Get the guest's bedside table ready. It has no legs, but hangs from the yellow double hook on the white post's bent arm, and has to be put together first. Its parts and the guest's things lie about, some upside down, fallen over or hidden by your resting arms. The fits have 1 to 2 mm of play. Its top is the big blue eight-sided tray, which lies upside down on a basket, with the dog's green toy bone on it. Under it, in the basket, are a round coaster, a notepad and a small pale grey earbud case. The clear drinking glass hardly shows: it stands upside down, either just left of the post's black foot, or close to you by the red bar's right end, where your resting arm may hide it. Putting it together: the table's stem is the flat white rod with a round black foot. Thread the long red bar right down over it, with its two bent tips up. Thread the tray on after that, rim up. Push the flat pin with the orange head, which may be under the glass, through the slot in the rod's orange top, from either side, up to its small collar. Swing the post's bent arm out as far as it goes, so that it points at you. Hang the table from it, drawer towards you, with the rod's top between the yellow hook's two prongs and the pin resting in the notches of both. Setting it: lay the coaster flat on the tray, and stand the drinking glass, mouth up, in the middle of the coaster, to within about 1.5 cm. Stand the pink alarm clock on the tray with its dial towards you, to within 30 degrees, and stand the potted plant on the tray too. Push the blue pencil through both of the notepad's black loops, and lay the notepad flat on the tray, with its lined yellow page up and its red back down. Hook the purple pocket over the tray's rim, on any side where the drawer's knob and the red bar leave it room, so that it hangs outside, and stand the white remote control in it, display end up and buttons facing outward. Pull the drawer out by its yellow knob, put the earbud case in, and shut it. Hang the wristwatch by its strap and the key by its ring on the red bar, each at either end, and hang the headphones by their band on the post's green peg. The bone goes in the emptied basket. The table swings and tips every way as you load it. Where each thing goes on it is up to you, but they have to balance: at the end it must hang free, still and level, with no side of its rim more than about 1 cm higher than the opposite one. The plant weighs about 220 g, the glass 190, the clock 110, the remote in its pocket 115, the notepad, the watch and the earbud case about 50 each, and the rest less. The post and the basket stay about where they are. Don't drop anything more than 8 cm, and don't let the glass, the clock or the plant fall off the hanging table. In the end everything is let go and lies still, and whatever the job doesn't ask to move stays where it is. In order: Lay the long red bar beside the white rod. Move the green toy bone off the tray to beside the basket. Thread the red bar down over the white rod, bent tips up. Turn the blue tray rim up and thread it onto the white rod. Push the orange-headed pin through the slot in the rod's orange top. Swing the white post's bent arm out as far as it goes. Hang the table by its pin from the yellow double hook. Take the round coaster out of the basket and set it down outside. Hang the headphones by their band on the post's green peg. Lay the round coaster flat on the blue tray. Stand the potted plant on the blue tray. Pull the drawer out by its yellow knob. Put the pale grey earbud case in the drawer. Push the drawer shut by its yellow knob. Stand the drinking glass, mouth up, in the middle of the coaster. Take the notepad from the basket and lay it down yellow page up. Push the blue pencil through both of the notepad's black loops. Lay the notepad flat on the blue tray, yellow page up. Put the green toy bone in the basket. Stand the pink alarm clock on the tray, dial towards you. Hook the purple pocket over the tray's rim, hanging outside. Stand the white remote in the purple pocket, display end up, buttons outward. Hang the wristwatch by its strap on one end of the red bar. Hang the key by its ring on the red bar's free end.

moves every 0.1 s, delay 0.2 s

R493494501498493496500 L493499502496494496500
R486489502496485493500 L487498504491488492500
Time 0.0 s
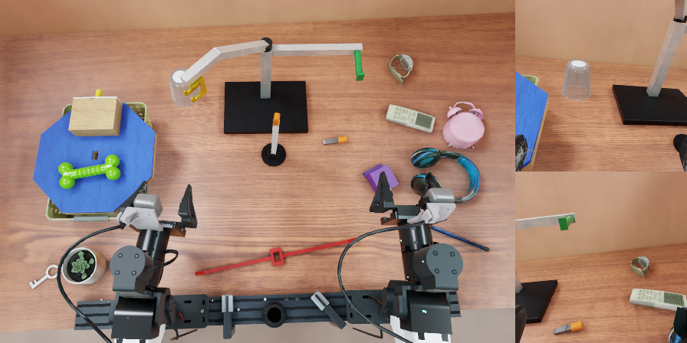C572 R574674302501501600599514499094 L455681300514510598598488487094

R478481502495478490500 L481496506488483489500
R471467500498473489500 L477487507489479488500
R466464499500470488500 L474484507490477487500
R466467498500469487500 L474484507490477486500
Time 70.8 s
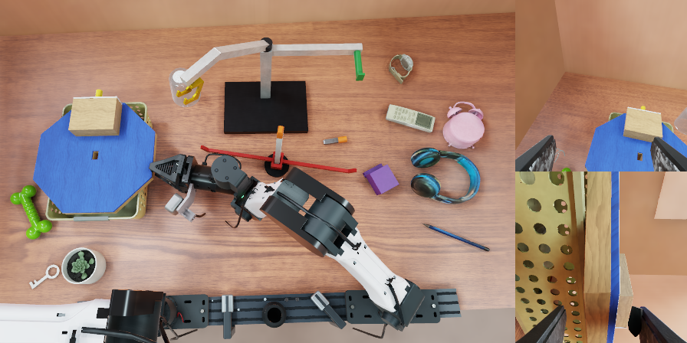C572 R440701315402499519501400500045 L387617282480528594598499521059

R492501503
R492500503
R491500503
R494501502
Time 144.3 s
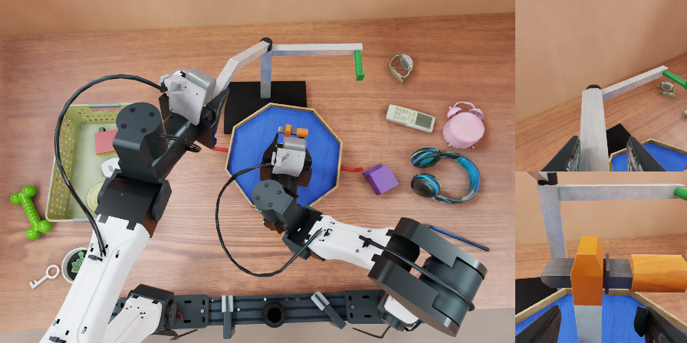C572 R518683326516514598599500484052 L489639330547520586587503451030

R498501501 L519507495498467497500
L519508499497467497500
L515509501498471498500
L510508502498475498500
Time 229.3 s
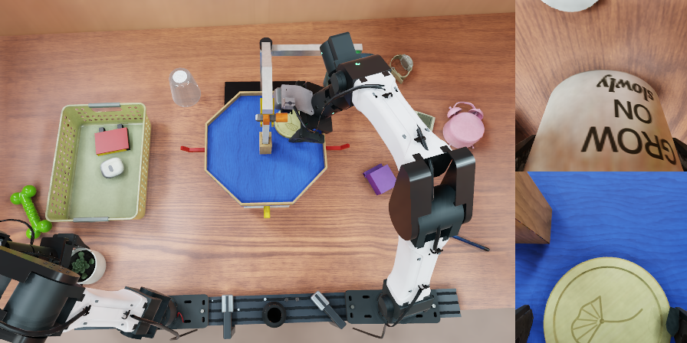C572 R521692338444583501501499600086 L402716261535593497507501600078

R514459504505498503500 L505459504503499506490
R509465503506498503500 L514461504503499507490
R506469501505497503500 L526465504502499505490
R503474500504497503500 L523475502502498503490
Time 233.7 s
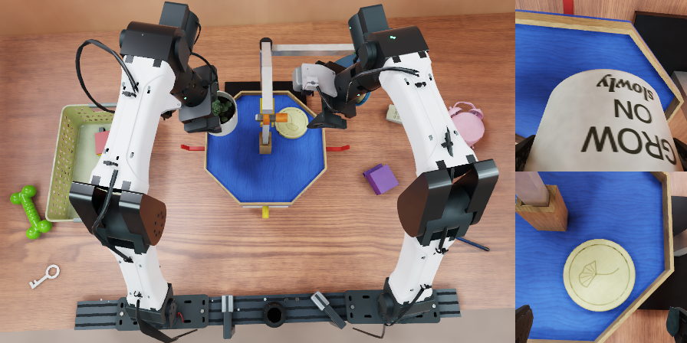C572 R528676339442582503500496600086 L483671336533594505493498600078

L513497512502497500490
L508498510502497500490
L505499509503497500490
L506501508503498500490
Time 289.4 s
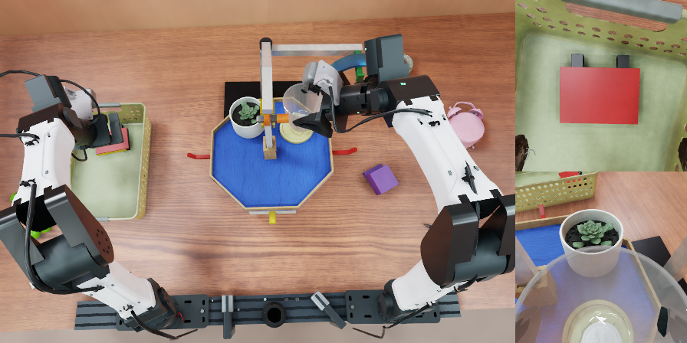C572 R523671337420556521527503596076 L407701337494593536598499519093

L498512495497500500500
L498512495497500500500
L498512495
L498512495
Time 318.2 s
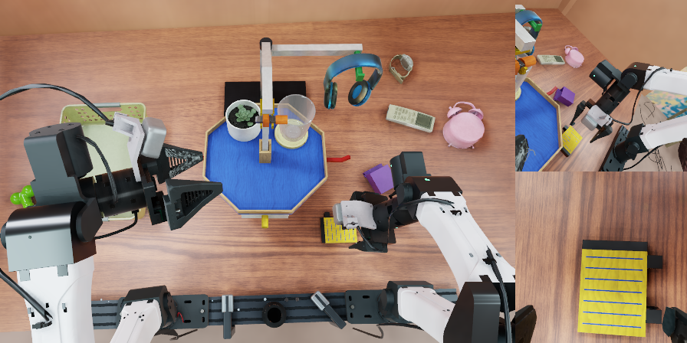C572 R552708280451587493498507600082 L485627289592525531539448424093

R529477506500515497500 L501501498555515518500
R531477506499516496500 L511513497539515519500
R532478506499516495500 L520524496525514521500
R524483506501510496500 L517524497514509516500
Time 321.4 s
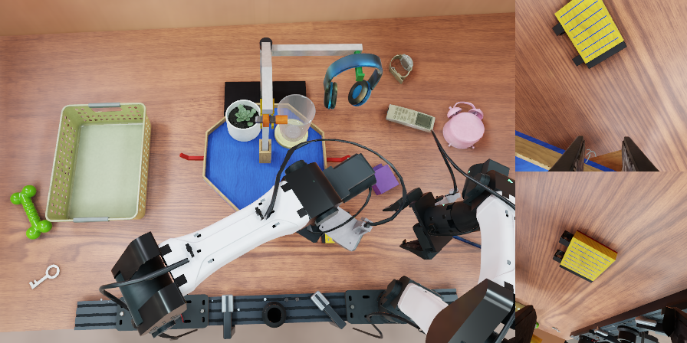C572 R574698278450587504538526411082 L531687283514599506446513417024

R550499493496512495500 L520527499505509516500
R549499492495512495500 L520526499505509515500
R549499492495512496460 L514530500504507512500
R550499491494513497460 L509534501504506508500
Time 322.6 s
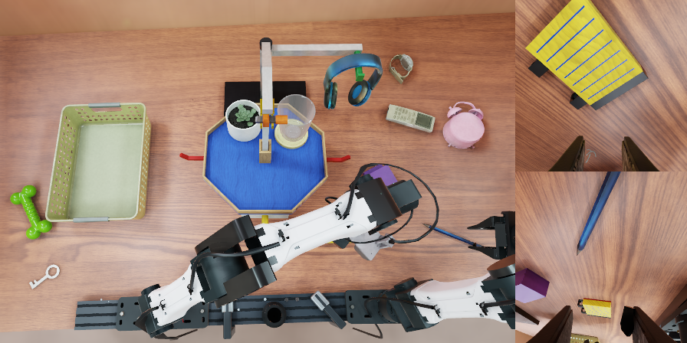C572 R618702272452587515488511401037 L542706284490599511435502424024

R543499488493515500500 L497506497500502502500
R539500488493514500500 L498504499
R533499489494512500500 L499503500
R526499491494509500500
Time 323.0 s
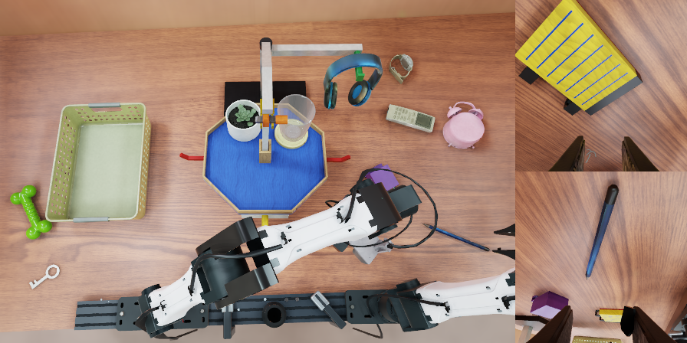C572 R630703270453586519474506404037 L541708282488599511433500426024

R519502492495507500500
R514506494495506499500
R511507494496506499500
R511508494496506498500
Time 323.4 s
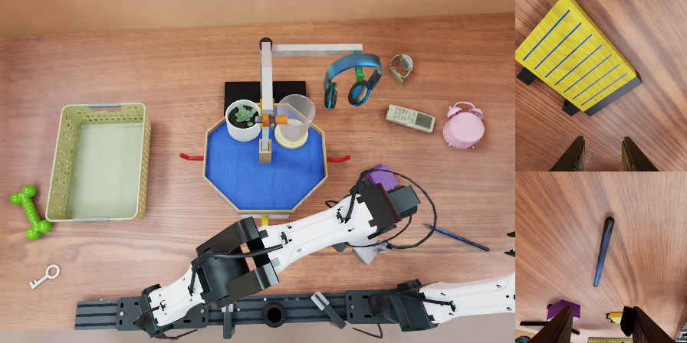C572 R635704269452585519467503406037 L541708282488599511433500426024

R510508494496505499500
R508509494496505500500
R508511494496505500500
R507508494497504499500
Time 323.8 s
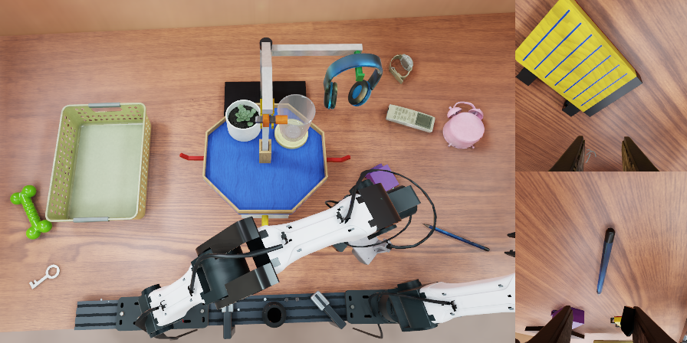C572 R636706269452586520465502406037 L541708282488599511433500426024

R505505493497504500500
R504503492496503500500
R503503493497503500500
R503503493497502500500
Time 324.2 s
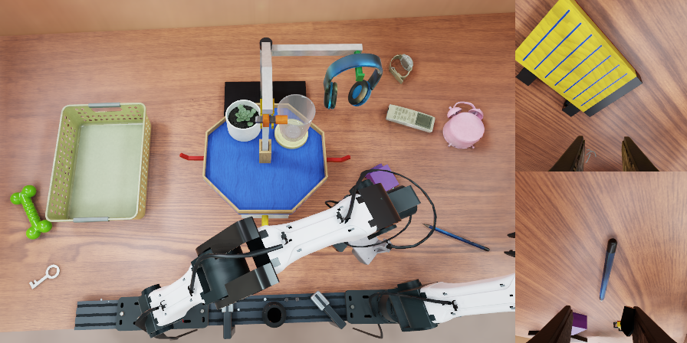C572 R637707270454586520463502407037 L541708282488599511433500426024

R503503493497502500500
R503503494497502500500
R502502496
R502501497
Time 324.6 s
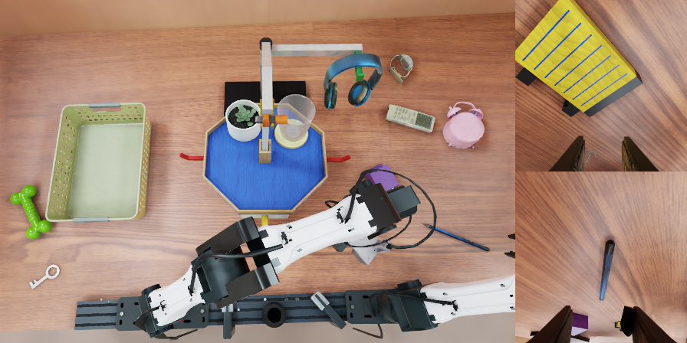C572 R638708269454586520461501408037 L541708282488599511433500426024

R501500498
hold
hold
hold
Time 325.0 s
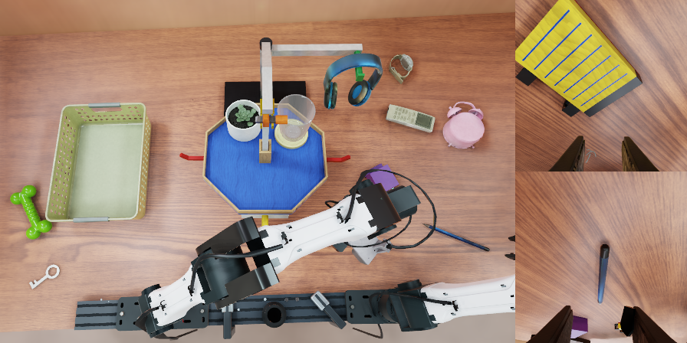C572 R638708268454587519461500408037 L541708282488599511433500426024

hold
R495511503
R490521505500502500500
R487517504
R484514505500502503500
R486514507
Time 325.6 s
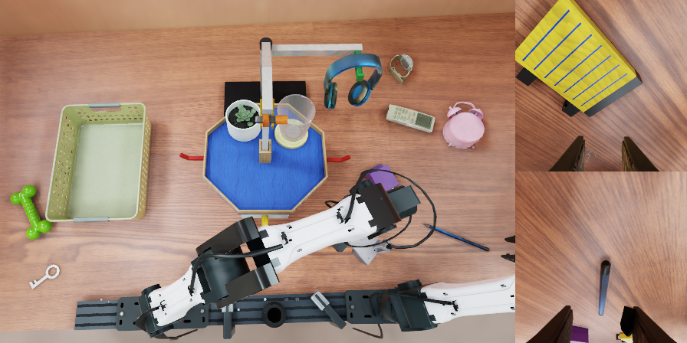C572 R637713268455587519459499409037 L541708282488599511433500426024

R485515508
R488508508
R489506508
R490506508
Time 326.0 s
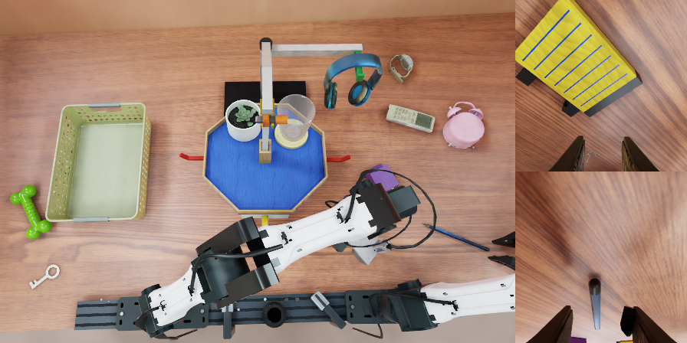C572 R634719268455587519458498409037 L541708282488599511433500426024

R489506509
R489504509
R490504509
R492505509
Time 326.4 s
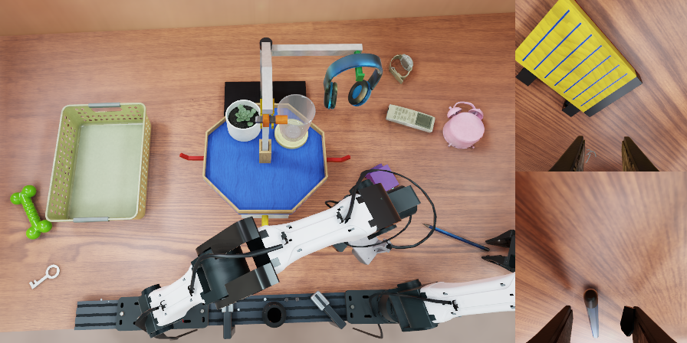C572 R632721268455587518458498409037 L541708282488599511433500426024

R493505509
R494503508502500502500
R493502507502500503500
R493502507502500503500
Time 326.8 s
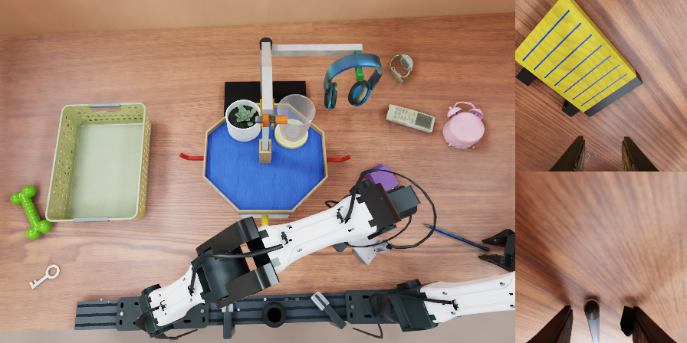C572 R632723269456588518458498409037 L541708282488599511433500426024

R493502507502500503500
R493502507502500503500
R493502507502500502500
R493502506
R493502505
R494502504
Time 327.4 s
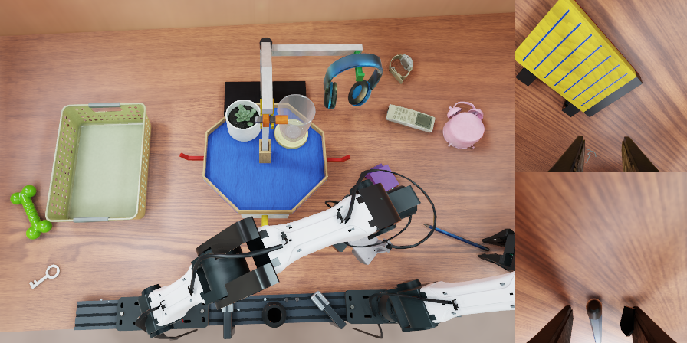C572 R632723269455587520457498410037 L541708282488599511433500426024

R494502504
R494502504
R496497503
R498493501
R502488501
R505484500
R514475499
R522468497502499497500
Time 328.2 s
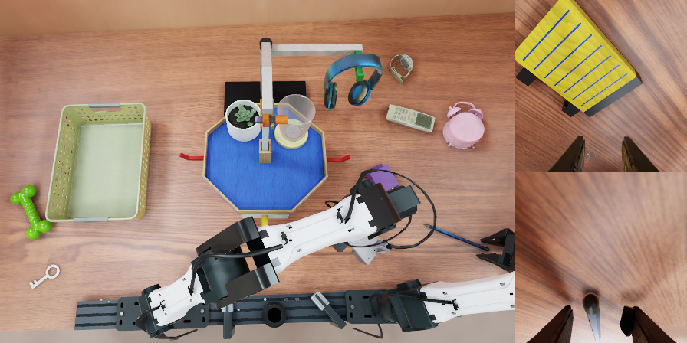C572 R630721269452586519457496410037 L541708282488599511433500426024

R525464495502498496500
R527463492502498495500
R521474493502498495500
R515486495501498496500
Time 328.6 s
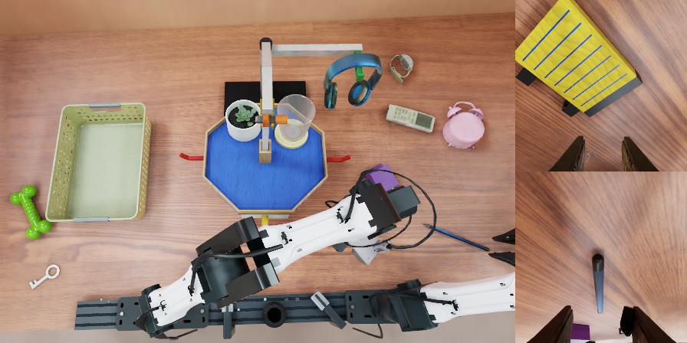C572 R634713269451585520457496410037 L541708282488599511433500426024

R508492496501498497500
R506494496501498497500
R507493497501498497500
R506493497501498497500
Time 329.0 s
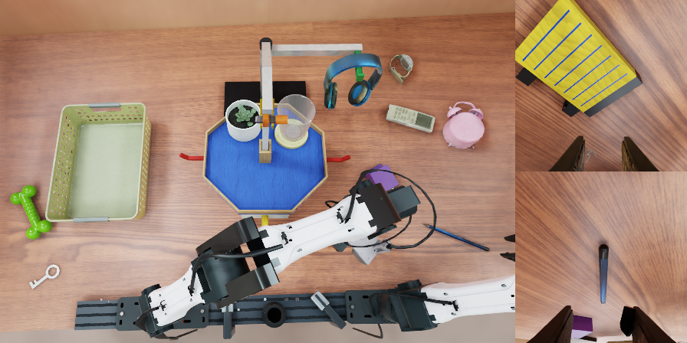C572 R637709269452585521457498410037 L541708282488599511433500426024

R506494497
R504496497
R502497498
R501497499
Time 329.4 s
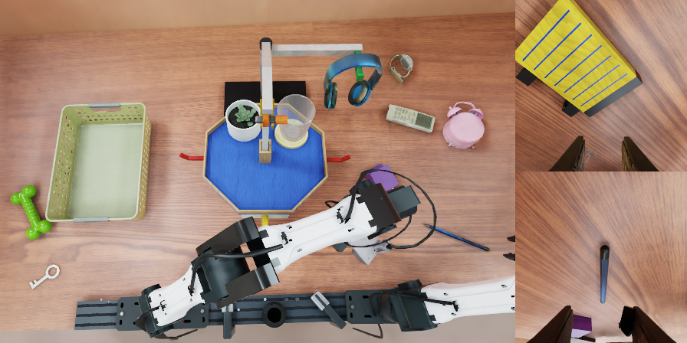C572 R638709268453586521458499409037 L541708282488599511433500426024

R501498500
R501498500
R501498500
hold
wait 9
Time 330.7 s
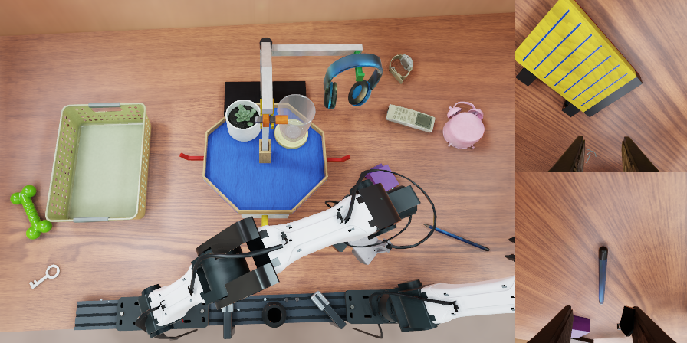C572 R638708268454586521459500409037 L541708282488599511433500426024

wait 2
R494511503
R489521506
R486520505
R481522505499500505500
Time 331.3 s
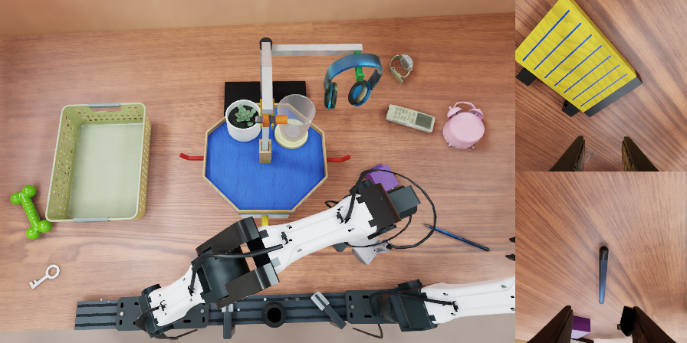C572 R639710268457588521459502409037 L541708282488599511433500426024

R481522507499500504500
R480524508499500504500
R482518507499500504500
R483515506499501504500
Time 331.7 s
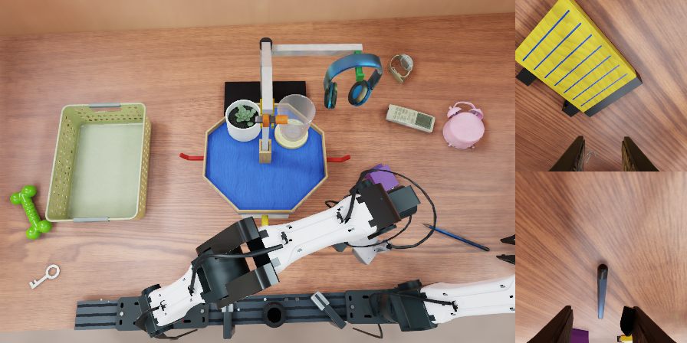C572 R636715268456588520459501409037 L541708282488599511433500426024

R484515506499501504500
R484515506499501504500
R484514507500501504500
R484514506500501504500
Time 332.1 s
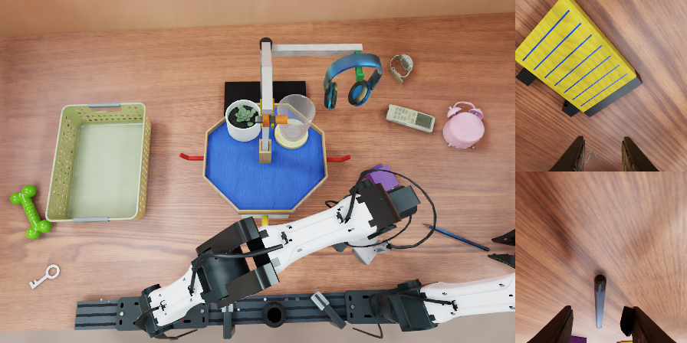C572 R634718269456588520459500409037 L541708282488599511433500426024

R485515506500501504500
R487515506500501504500
R487513505500501504500
R487511505500501505500
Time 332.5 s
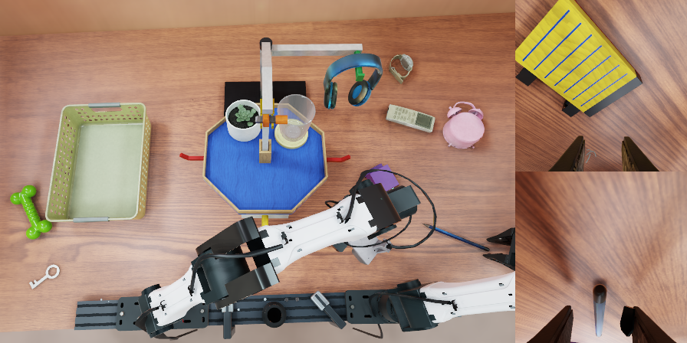C572 R633720269457588519459500409037 L541708282488599511433500426024

R486510504500501505500
R487509505500500505500
R487509505500500505500
R488509505500500505500
R489508503500501505500
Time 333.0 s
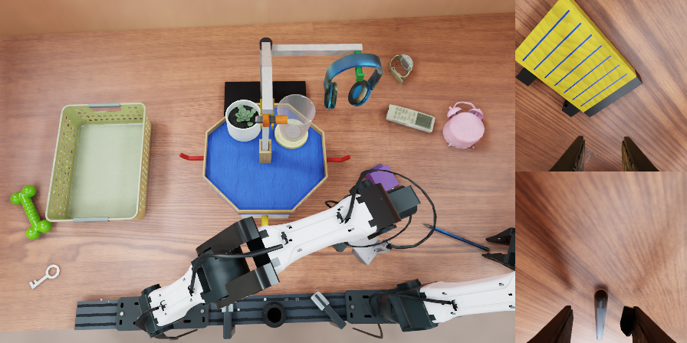C572 R633721270456588519459500409037 L541708282488599511433500426024

R492507502500501504500
R495506501
R498503501
hold
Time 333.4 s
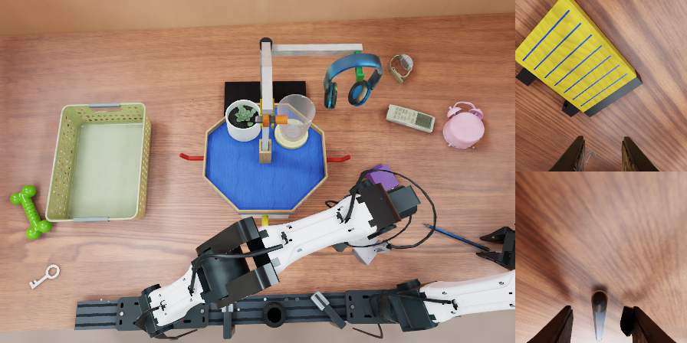C572 R630723270454586520459498409037 L541708282488599511433500426024

hold
hold
R500501500500500500463
R500501499500500500463
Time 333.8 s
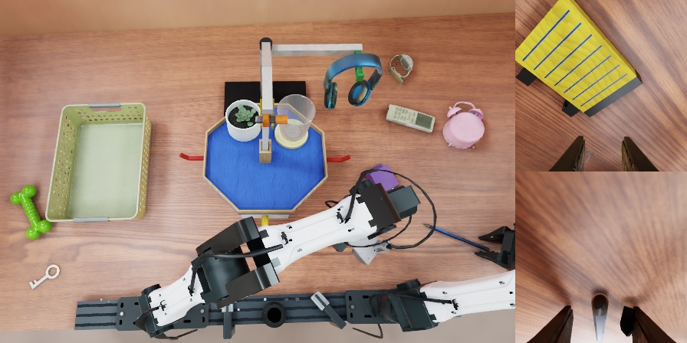C572 R630723271453586520458499409037 L541708282488599511433500426024

R500501499500500500488
R500501499500500500494
R500501499500500500494
R500501499499500500494
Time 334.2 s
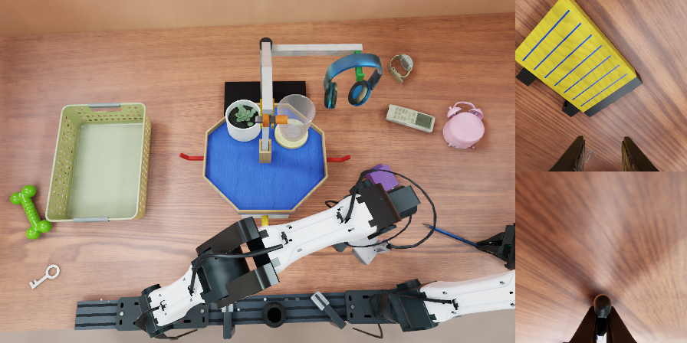C572 R630723271453586520458499409007 L541708282488599511433500426024

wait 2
R500494499 L501508499500501501500
R500487499 L502517498500502501500
R497481502500498499494 L502525496499503501500
R494475505500496498494 L500528493499504502500
R485479512501492496494 L500521494499504502500
R476485518501488495494 L499514495499504502500
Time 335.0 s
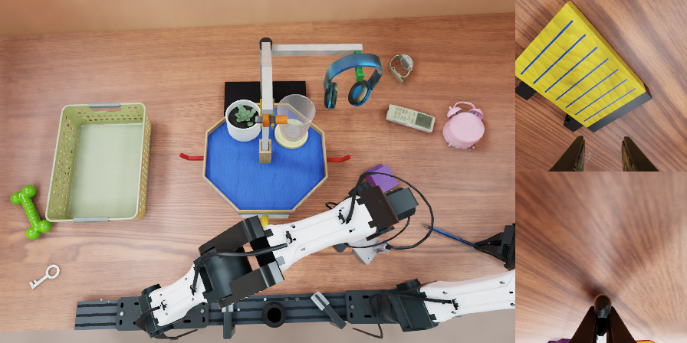C572 R627721271450584519460496409007 L542714282489599512432501427024

R467492519501486497494 L500510497500503501500
R466496520501486497494 L500509497
R467496520501487497494 L499510497
R467495522502487496494 L499510497
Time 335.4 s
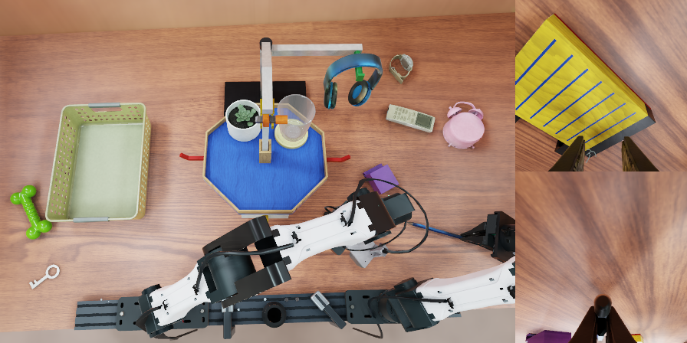C572 R617721277448585511474496403007 L542718282488599512431500428024

R479493516502492496494 L499508498
R480490518502492497494 L499505498
R482488520503491498494 L499503498
R480487523503490497494 L499503498
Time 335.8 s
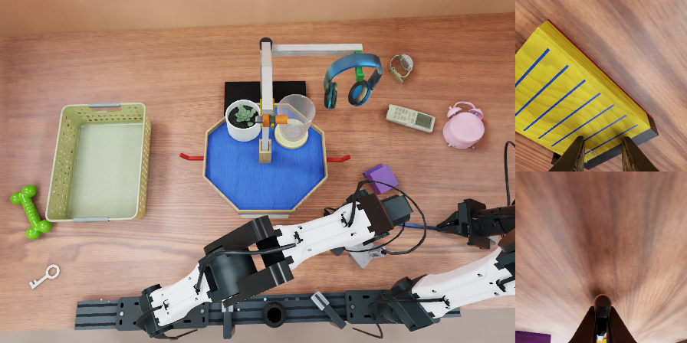C572 R607722282448585502488495401007 L542720281488599512431500428024

R483487520504492498494 L499504498
R487490515504496498494 L499503498
R490494511504499498494 L499503498
R491495508504500498494 L499503498
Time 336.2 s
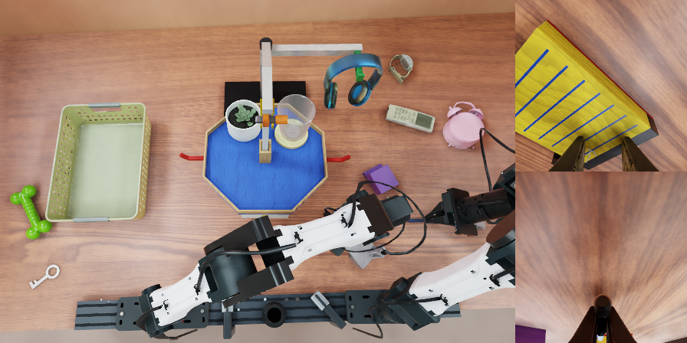C572 R600722287448585496500495400007 L542720281488599512430500428024

R492495506503501498494 L498503499
R493494505503501498494 L498503499
R493494505 L498503499
R492495504 L498503499
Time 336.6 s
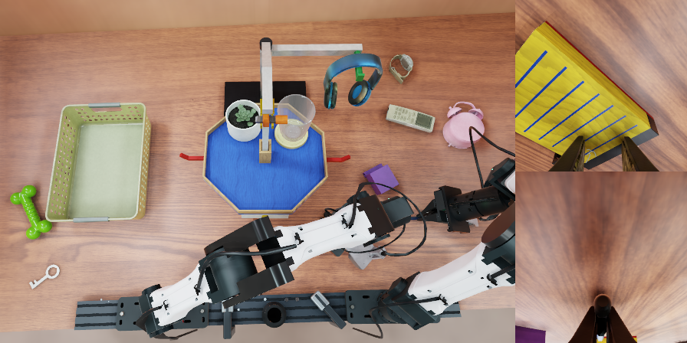C572 R597723288448585496501496400007 L542720281488598513430501429024

R491496503 L498503499
R492496502 L498503499
R494496501 L498503499
R496496501 L498503499
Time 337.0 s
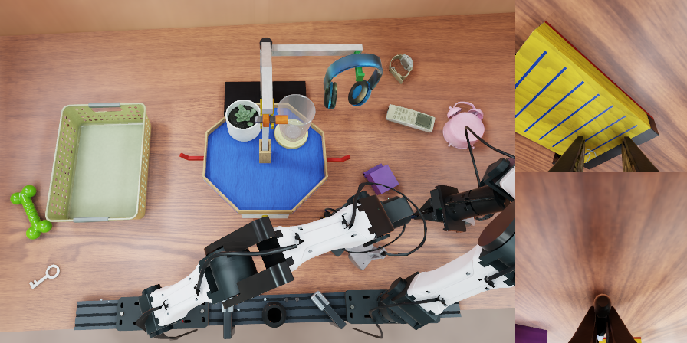C572 R595723289449586498500497400007 L542720281488598513429501429024

R497496500 L498503499
R497496500 L498503499
R497496500 L498503499
R498496500 L498503499
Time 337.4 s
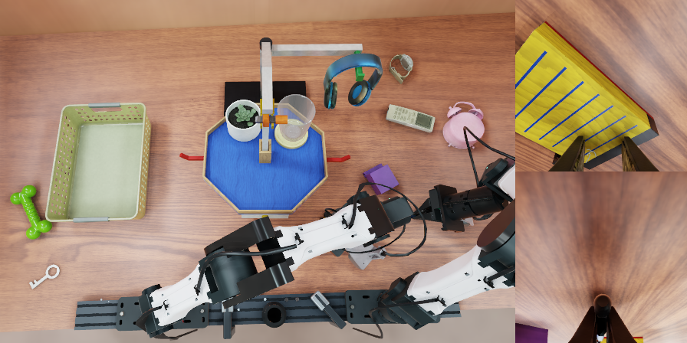C572 R595723289449586498500498400007 L542720281488598513429501429024

R498496500 L498503499
R498496500 L498503499
R499497501 L498503499
R501497501 L498503499
R502497502 L498503499
R502497502 L498503499
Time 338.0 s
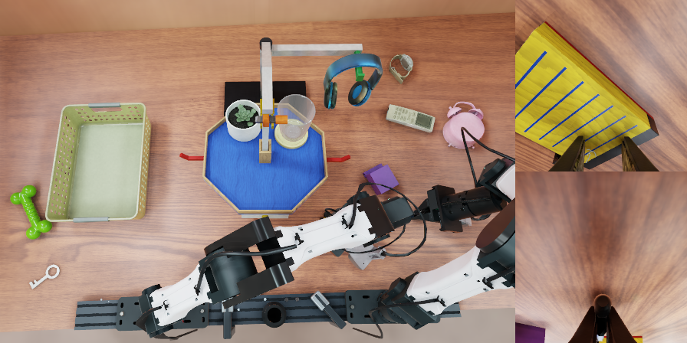C572 R594723289448586498500497400007 L542720281488598513429501429024

R502498502 L498503499
R502498501 L498503499
L498503499
L498503499
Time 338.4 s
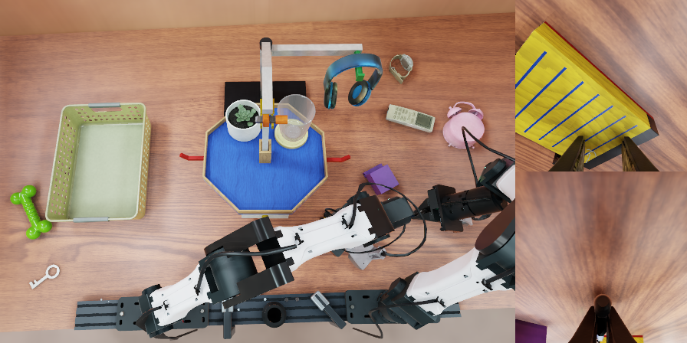C572 R594722289449586498500498400007 L542720281488598513429501429024

R502500501 L498503499
L498503499
L498503499
R500500504500499500494 L498503499
R500500507 L498503499
R500500507 L498503499
R500501509500498500494 L498503499
R500501511 L498503499
R501502510 L498503499
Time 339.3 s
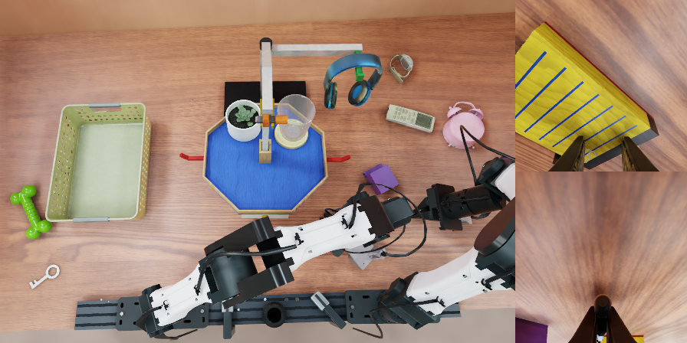C572 R594722290450586498501499400007 L542720281488598513429501429024

R500503506 L498503499
R500503504 L498503499
R500503503 L498503499
R500503503 L498503499
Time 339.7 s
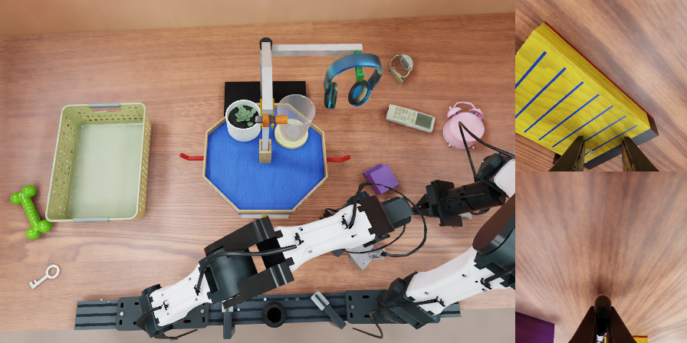C572 R594721291451587498503499400007 L542720281488598513429501429024

R500504503 L498503499
R500503502 L498503499
R499501502 L498503499
L498503499
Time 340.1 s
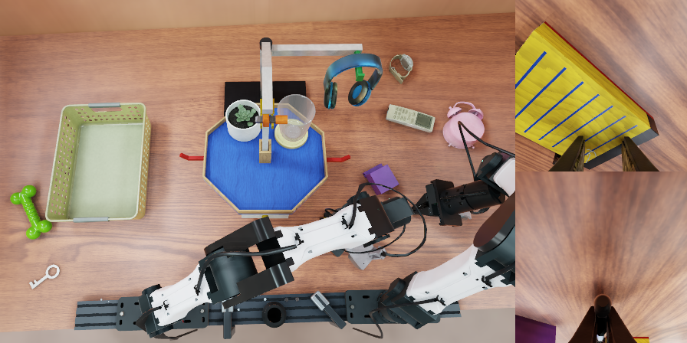C572 R594722292450587497503498400007 L542720281488598513429501429024

L498503499
L498503499
L498503499
L498503499
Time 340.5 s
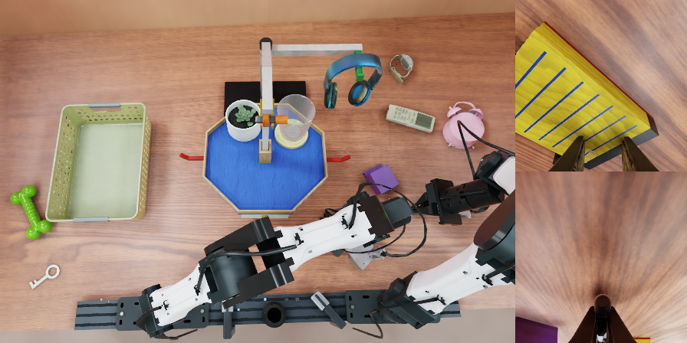C572 R594722293450586497502498400007 L542720281488598513429501429024

L498503499
R497500500 L498503499
R494500499 L498503499
R492500499 L498503499
R490500498 L498503499
R489500497 L498503499
R488500495 L498503499
R488499495 L498503499
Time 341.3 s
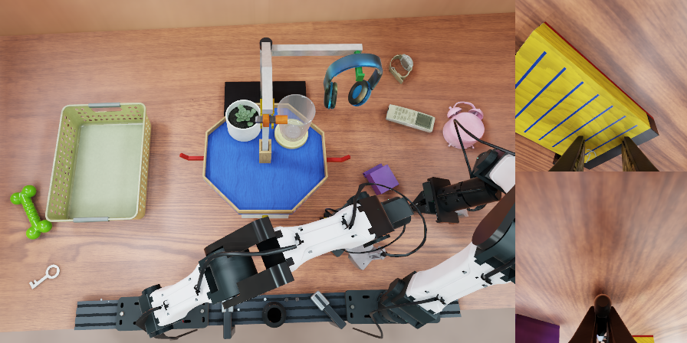C572 R591722293449586496503497400007 L542720281488598513429501429024

R489498496 L498503499
R489498496 L498503499
R489498496 L498503499
R486499496 L498503499
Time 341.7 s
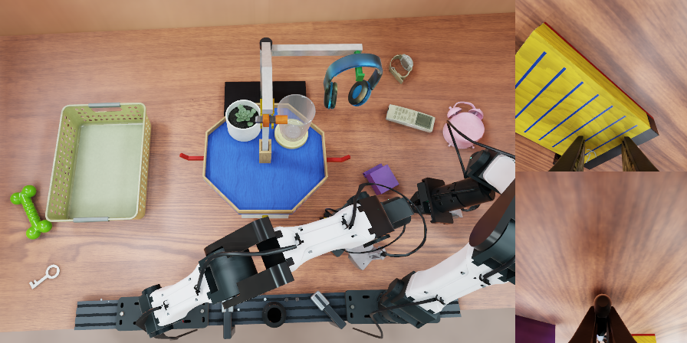C572 R589722293449586496503497400007 L542720281488598513429501429024

R486499496 L498503499
R489498497 L498503499
R490498498 L498503499
R489499498 L498503499
